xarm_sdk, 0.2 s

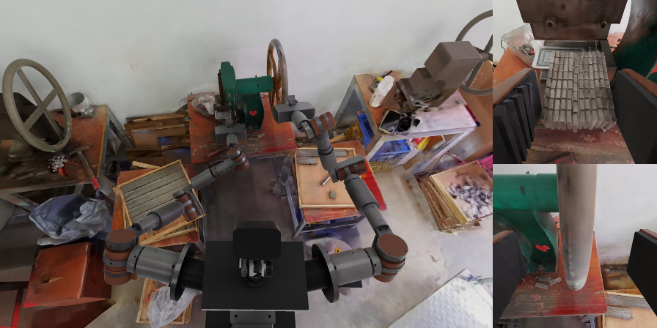R 637 -147 626, 85 11 -51, 13 -99 1, 60. L 689 115 413, 87 13 -48, 15 -99 0, 41. Camera -127 24 1508, 47 0 -88, 1 -100 0
right.set_servo_cartesian([637.5, -146.5, 626.1, 179.0, -59.1, 8.5])
right.set_gripper_position(704)
left.set_servo_cartesian([689.1, 115.4, 412.7, 179.9, -61.6, 8.6])
left.set_gripper_position(479)

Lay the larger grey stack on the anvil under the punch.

right.set_servo_cartesian([642.4, -145.6, 626.7, 180.1, -59.1, 7.0])
right.set_gripper_position(712)
left.set_servo_cartesian([698.7, 118.3, 402.0, 180.3, -61.4, 8.5])
left.set_gripper_position(0)
